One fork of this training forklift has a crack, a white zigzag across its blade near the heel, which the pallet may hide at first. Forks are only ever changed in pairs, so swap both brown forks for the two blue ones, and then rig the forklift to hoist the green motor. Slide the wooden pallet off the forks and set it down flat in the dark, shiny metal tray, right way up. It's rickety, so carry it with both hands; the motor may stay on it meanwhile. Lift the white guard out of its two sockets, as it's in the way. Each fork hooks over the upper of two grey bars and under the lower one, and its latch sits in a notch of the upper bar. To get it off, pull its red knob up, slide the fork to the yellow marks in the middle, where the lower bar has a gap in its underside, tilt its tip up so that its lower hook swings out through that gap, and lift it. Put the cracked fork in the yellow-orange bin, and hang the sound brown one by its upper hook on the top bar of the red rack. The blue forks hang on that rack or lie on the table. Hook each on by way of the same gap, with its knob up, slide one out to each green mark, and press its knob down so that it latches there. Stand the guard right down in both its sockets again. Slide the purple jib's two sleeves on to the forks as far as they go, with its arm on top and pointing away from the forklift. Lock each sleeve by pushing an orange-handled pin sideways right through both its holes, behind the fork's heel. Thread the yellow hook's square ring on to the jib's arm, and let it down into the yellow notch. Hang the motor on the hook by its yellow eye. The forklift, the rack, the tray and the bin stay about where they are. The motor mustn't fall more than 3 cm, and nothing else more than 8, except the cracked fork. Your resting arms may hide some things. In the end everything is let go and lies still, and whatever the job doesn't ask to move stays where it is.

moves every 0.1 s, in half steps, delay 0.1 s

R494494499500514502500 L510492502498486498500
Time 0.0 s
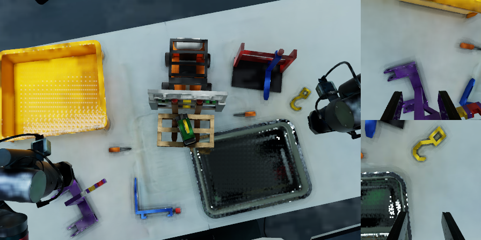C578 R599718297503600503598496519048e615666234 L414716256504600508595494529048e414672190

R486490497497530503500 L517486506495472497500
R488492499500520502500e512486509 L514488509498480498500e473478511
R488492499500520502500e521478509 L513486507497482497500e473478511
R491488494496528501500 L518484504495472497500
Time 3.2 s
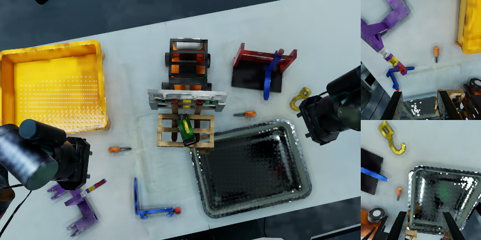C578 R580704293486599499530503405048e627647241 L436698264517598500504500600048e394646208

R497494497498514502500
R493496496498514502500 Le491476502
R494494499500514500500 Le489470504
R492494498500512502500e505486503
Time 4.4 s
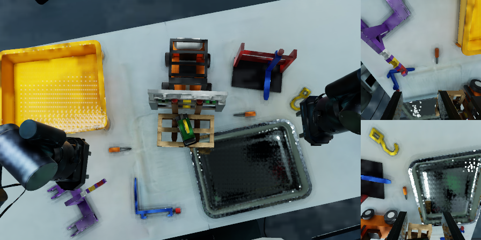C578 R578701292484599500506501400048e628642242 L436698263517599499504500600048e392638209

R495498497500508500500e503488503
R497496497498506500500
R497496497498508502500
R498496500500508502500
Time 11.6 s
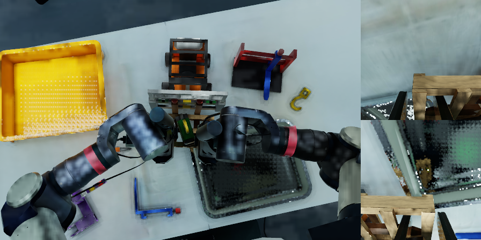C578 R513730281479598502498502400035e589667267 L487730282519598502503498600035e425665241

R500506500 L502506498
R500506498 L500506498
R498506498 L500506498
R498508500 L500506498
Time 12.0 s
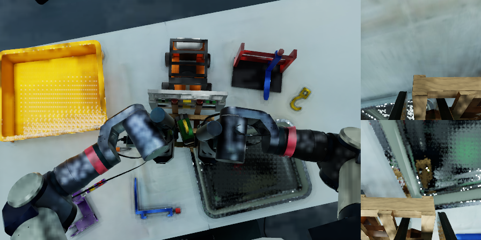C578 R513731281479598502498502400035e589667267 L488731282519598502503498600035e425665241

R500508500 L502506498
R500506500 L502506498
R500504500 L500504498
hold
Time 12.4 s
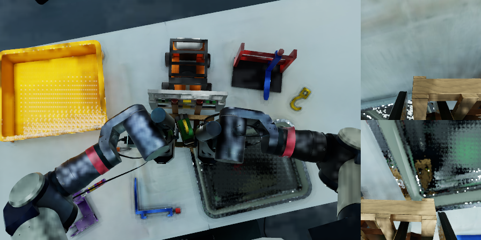C578 R513732281479598502498502400035e588667266 L488732282519598502503498600035e426665241

R500502500500500500465 L500502500500500500466
R500502500500500500465 L500502500500500500466
R500502500500500500481 L500502500500500500481
R500500500500500500487 L500502498500500500488
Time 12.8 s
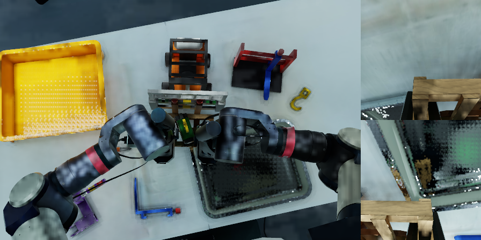C578 R513732281479598502498502400014e588667266 L488732282519598502502498600014e426666241

R500500500500500500487 L500502498500500500488
R500500500500500500487 L500502498500500500488
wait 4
R500496500 L500496498
R500492500 L500492498
R501494488 L499494487
R500496480 L499496477
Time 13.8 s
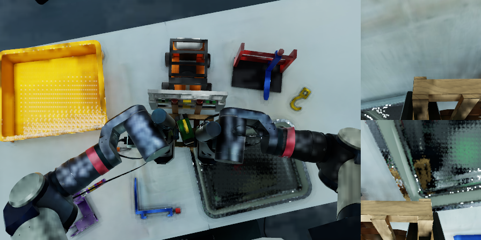C578 R513732281480598502498502400014e588667266 L488732282519598502502498600014e425666240

R500498480 L501498478
R500498480 L499498477
R499498475 L500498473
R501500478 L499500477
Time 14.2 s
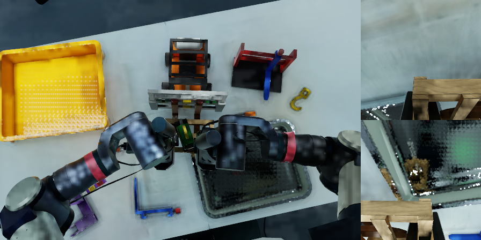C578 R513731276479598502498502400014e589668265 L488731277519598502502498600014e424666238

R500500480 L499500477
R499498475 L500498473
R499498477 L499500477
R498500479 L499500477
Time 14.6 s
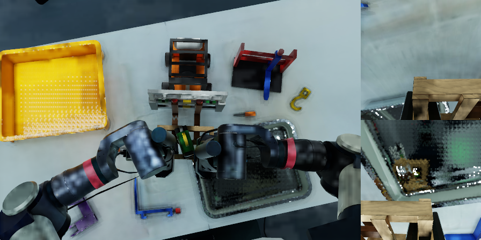C578 R513731271480598502498502400014e589670263 L488731272519598502502498600014e422667236

R499498475 L498498473
R499498477 L499498477
R500498480 L499500477
R499498475 L500500473
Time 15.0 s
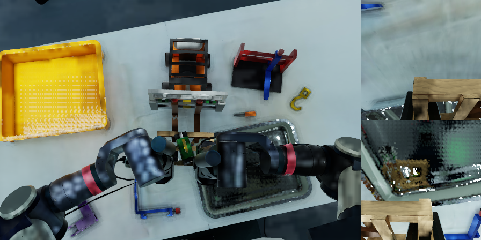C578 R513731266480598502498502400014e589671261 L488731267519598502502498600014e420667233

R499500477 L499500477
R498500479 L499498477
R499498475 L500498473
R501498478 L499498475
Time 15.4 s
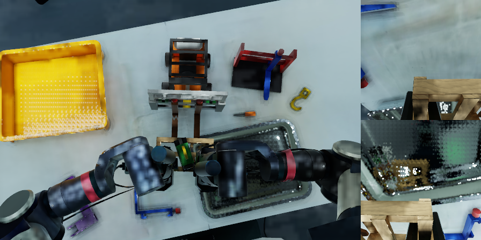C578 R512732262479598502498502400014e590672259 L487731263519598502502498600014e419668231

R499498477 L499498477
R499498475 L500500473
R501500478 L499500477
R502500480 L503500478
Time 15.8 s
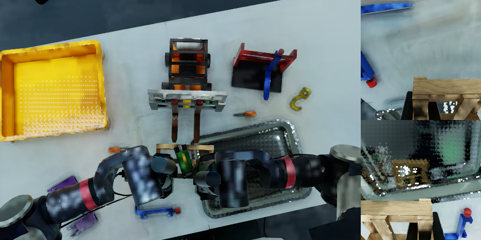C578 R512732257480598502498502400014e589673257 L487731258519598502502498600014e418669228

R505498477 L505498475
R504498482 L505500478
R508500490 L509500486500498500490
R514500491500498500490 L513500486
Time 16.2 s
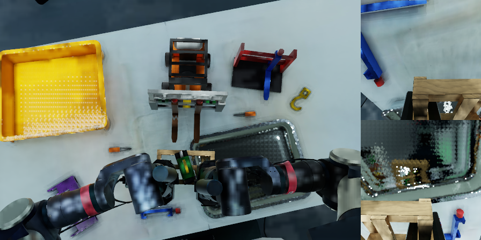C578 R513732253480598502498502400014e590674256 L488732254519598502502498600014e418670226

R522500494 L523500489500496500490
R527502500500496500490 L528502494
R520500500 L521502496498498498490
R520500502500498500490 L521500498498498498490
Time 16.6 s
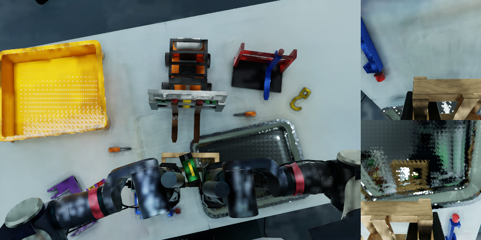C578 R517732252480598501500501400014e594673255 L492732252519598503499498600014e421672226

R525500505500496500490 L525500499500496500490
R525500507 L524500501
R525500507500498500490 L524500503500498500490
R527502508500496500490 L528502502498496500490
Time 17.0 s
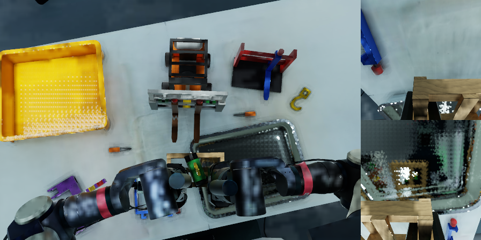C578 R522732252480598500503501400014e599670255 L497732252519598503497498600014e425674227

R525500507 L524500501
R525500507500498500490 L524500501500496498490
R527500508500496500490 L528502502
R525500505 L524500501500498500490
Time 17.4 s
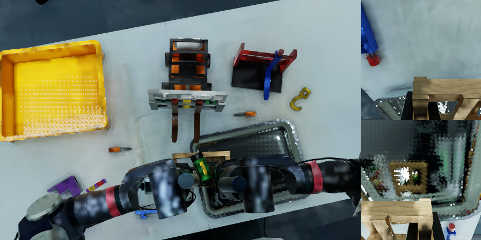C578 R527733253480598499506501400014e604667255 L502733252519598503494498600014e429676229

R525500505500498500490 L524500501500496500490
R527502508500496500490 L528502502
R525500507 L524500503500498500490e519498518
R525500507500498500490 L524500503500496500490e518496520
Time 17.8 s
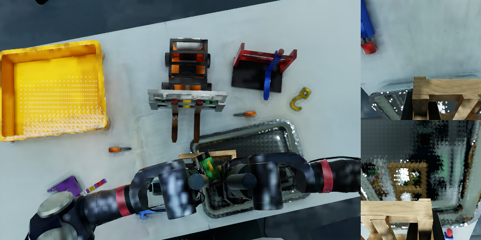C578 R532733254480598498509500400014e608663255 L507733252519598503491499600014e434678230

R527500508500496500490 L528500502
R525500507 L524500501500498500490
R523500507502498498490 L524500503500498500490
R527500506500496498490 L528502502500496500490
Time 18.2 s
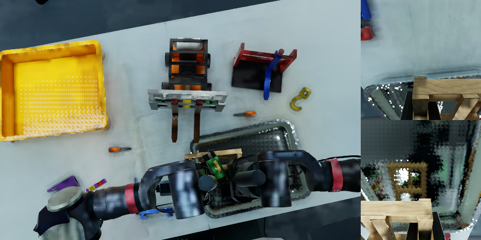C578 R537734255480598498511500401014e613658254 L513734252519598503488499599014e439678232

R525500505 L524500501
R523500507500498500490 L524500501500498498490
R527500508500496500490 L528500502500496498490
R525502507 L524500501e519494518
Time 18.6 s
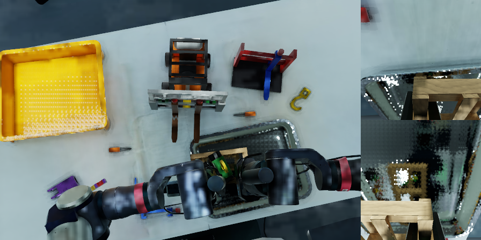C578 R542734256480598497514500401014e616655254 L517734252519598504486499599014e443679233

R525502507500498500490 L524500503500496500490e520492523
R527502508500498500490 L528500504
R525500505500498500490 L526500503500498500490
R525500507500496500490 L526500503500496500490
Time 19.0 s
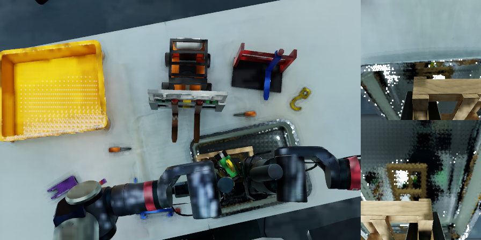C578 R548735256480598496517500401014e620650254 L523735253519598504483499599014e448678236

R527502508 L528502502
R523502505500498500490 L524502503500498500490e519492516
R522504505 L522504503500498498490e514490519
R521508507500498500490 L522506503500498500490
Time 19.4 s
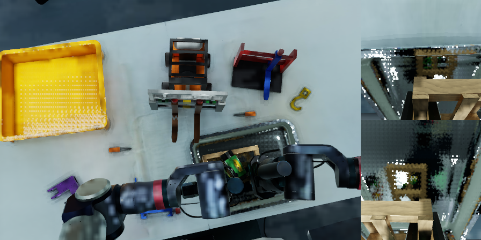C578 R552735257480598496519500402014e622646253 L527736253519598505481499598014e452678237

R520508504 L520508500
R516510503500498498490 L516510501500498500490
R511512504 L512512501
R510514502 L510512500
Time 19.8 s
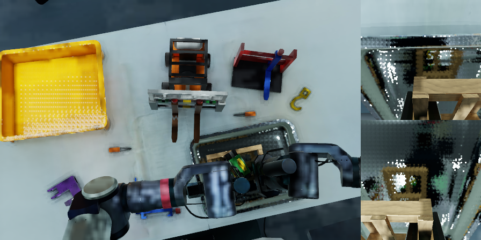C578 R555738258481598496521500402014e623645253 L531738253519598505479499598014e456677238

R508512502 L508510500e501492513
R506512501 L504510499e499490514
R502512502 L502510502
R502510502 L502510500
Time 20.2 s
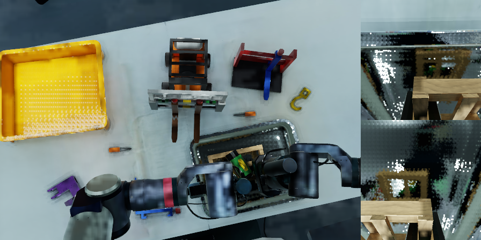C578 R556740258481598495521500402014e623645252 L532740253519598505479499598014e457677239

R502510502 L502508500
R502510500 L502508500
R502508500 L502506498
R502506500 L502504498e497492512
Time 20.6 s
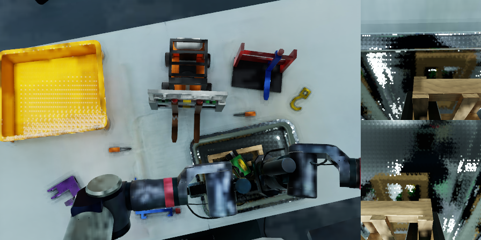C578 R556742258481598496521500402014e622646252 L532742253519598505479499598014e457677239

R502506500 L502504500e497490514
R502506502 L502504502
R502506502 L502504500
R502504502 L502504500
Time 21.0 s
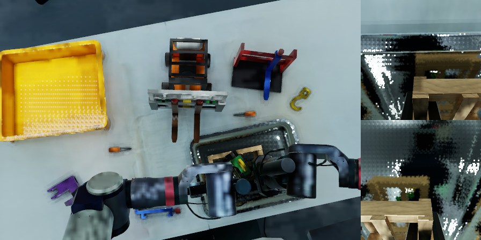C578 R557743258481598495521500402014e622647252 L532744253519598505479499598014e457676240

R502504502 L502504500
R502504502 L502504500
R502506500 L500504500
R500506500 L500504500e498492510
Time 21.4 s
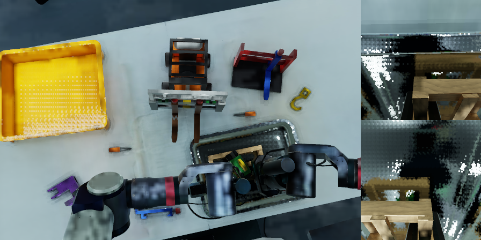C578 R557744258481598496521500402014e622648252 L532745253519598505479499598014e457676241

R502504500 L502504500e497492512
R502504502 L502502502
R500504502 L500502500
R500504502 L500504500
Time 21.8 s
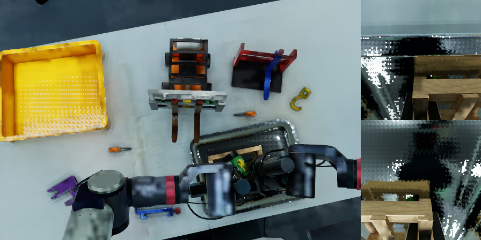C578 R557745258481598495521500402014e622648252 L533746253519598505479499598014e458675242

R502504502 L502504500
hold
hold
R500500502500500500517 L500500500498500498514
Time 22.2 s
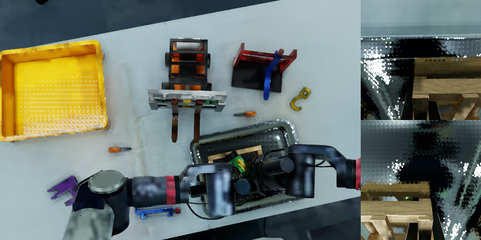C578 R557746258481598495521500402014e622649251 L533746253519598505479499598014e458675241

R500500502500500500517 L500500500498500498511
R500500500500500500512 L500498500500498500507
hold
hold
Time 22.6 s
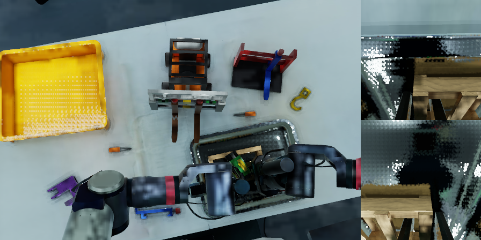C578 R557746258481598495521500402029e622649251 L533746253519598505478499598024e457675242

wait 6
L490454498
L480406496
L482408506
L482430508
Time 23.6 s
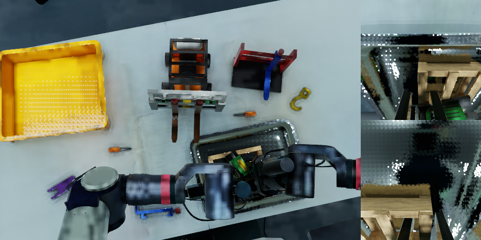C578 R557746258481598495521500402029e622649251 L531734252519598504478500598024e454673244

L477444524
L471450541
L458442561e461452541
L450432573e454440545
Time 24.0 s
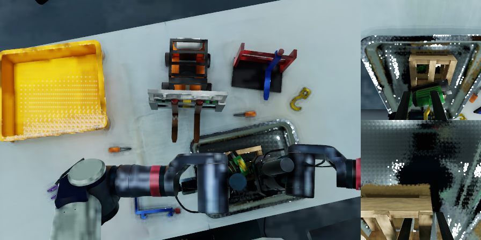C578 R557746258481598495521500402029e622649251 L525722257519598504478501598024e449668249

L446426582
L446428581
L448428579
L446428579
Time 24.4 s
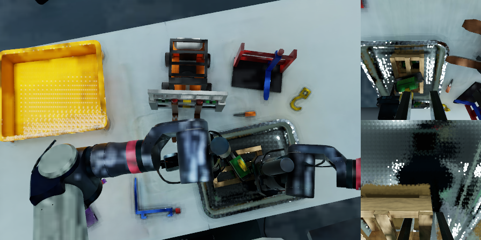C578 R557746258481598495521500402029e622649251 L515708273519598504479500598024e441656256

L446426579e462428527
L446426579e464422525
L446424582
L446426579
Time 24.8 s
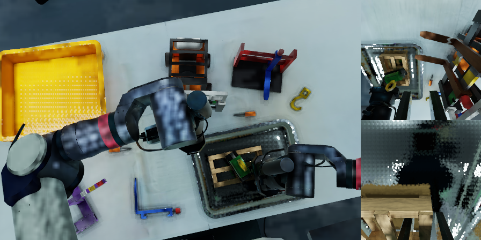C578 R557746258481598495521500402029e622649251 L504693288519598504479500598024e434644260

L447426577
L449426577
L470454547e492450509
L491484514e493470503
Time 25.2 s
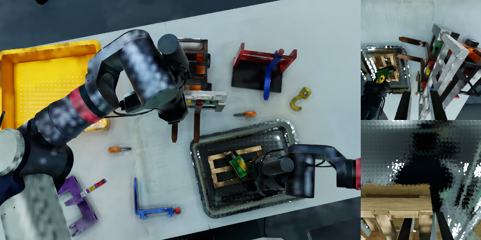C578 R557746258481598495521500402029e622649251 L494679302519598504479500598024e431634263

hold
hold
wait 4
L499500504498504498500e498500500
L496498509498512489500e493504496
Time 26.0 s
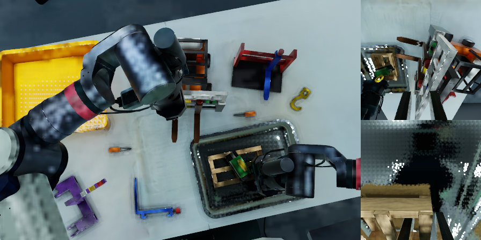C578 R557746258481598495521500402029e622649251 L493678303520598504479500598024e430631263

L490494516498520481500e484508490
L483494521499524475500e478510487
L483492523502522474500e478512487
L481492523503516478500e482510488
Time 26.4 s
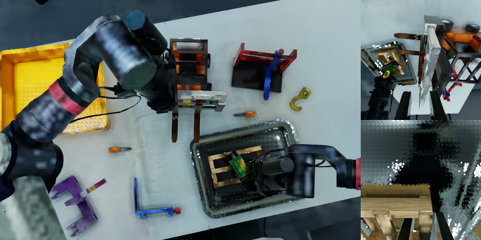C578 R557746258481598495521500402029e622649251 L491676307534594500496502600024e427632261

L486494516503510484500e488506491
L492500507501504494500e493504496
L498502500
hold
